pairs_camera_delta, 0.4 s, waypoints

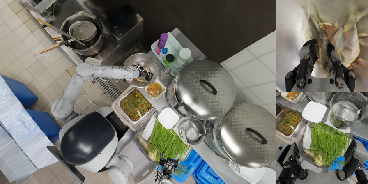R 222 434 1072, 29 -69 67, 93 36 -3, 120. L 40 -166 1345, 40 -11 91, -41 87 28, 23. Camera 1348, 1 -14 -99

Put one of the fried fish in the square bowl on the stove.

L: position x=+5 y=-2 z=+11 rotation rx=-0.1 ry=-0.3 rz=+0.1 grip=-1
